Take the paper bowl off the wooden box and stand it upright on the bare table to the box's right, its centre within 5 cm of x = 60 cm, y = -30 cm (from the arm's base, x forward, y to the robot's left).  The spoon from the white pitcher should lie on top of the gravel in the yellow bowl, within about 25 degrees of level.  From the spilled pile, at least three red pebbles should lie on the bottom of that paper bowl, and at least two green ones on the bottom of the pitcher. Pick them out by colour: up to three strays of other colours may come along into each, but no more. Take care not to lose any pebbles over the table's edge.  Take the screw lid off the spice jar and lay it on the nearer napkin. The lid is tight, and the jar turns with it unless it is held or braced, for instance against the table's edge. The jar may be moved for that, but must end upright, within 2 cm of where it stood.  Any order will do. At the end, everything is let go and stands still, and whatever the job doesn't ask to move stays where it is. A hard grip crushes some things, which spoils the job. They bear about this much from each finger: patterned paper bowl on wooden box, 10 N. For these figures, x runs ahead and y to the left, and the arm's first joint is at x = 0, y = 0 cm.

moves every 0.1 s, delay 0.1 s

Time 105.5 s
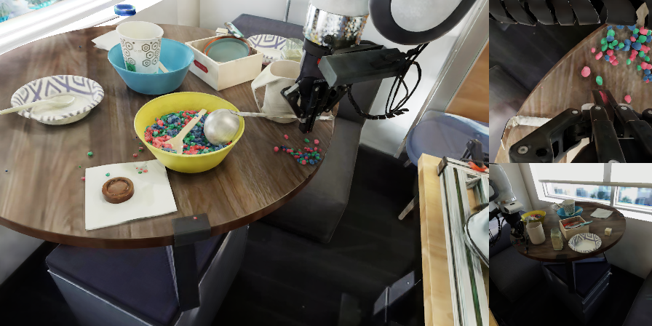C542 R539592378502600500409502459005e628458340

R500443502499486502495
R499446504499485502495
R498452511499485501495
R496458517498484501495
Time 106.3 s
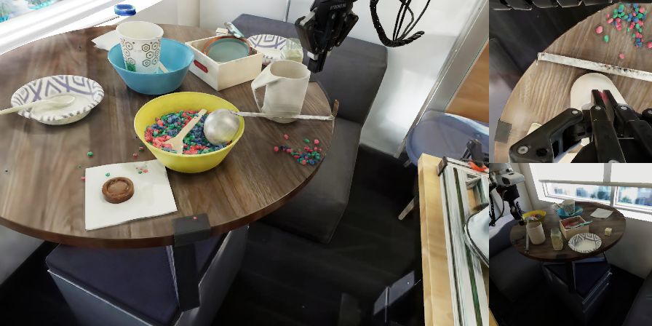C542 R539567391500600501421500438005e638458337

R488494544499485499495
R487495546498485499495
R487496547498486498495
R486495547499486498495
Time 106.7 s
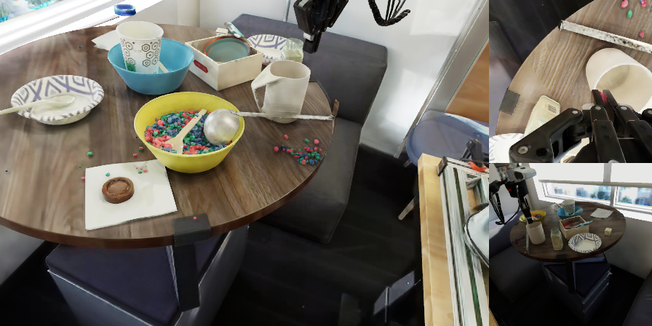C542 R538565404499600501429500430005e634458342

R486495547499486499495
R485495547499486499495
R485496547498486499495
R485496547498486499495
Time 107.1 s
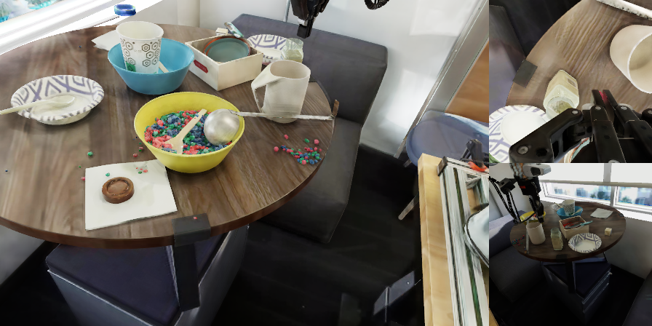C542 R537564418500600502437501422005e627458347

R484499546498485500495
R482502545497485500495
R481508543497485501495
R480512543496485501495
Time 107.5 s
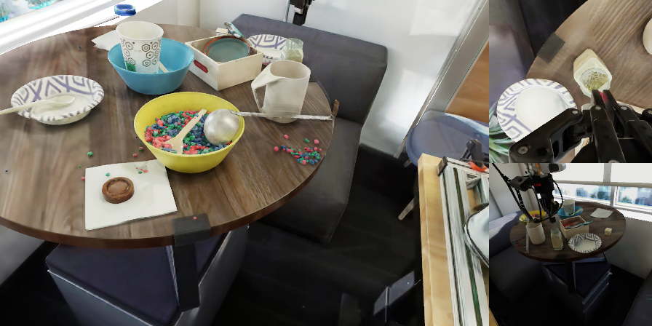C542 R536564433502600503447503415005e619460353

R481519540496485501495
R481524539496485502495
R481530535497485502495
R480534534497486502495
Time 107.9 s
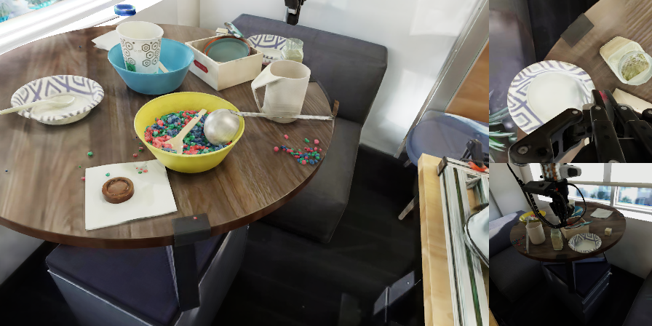C542 R535570444503600501458502409005e610464359

R479537532498486503495
R478538531499486504495
R479528523499489504495
R480526520499491504495
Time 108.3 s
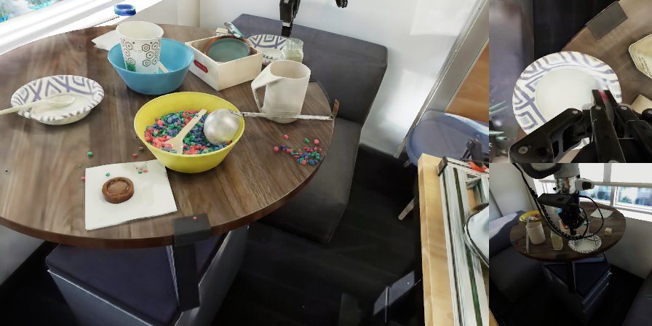C542 R534581453504600500468502405005e603469366

R480522517499491505495
R480521516499492505495
R482515511499493505495
R482515509499495505495
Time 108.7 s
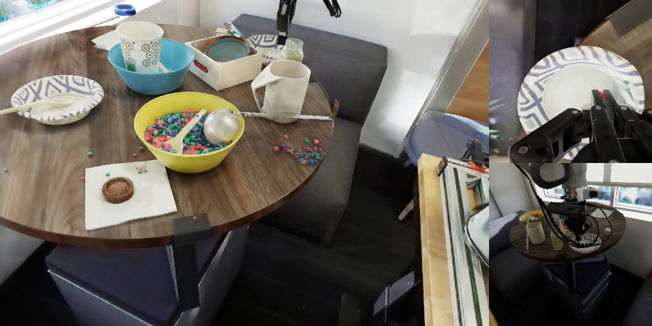C542 R534587457505600500474502404005e599473370

R481514506499495505495
R481513505499495505495
R482512504499496505495
R482512504499496505495
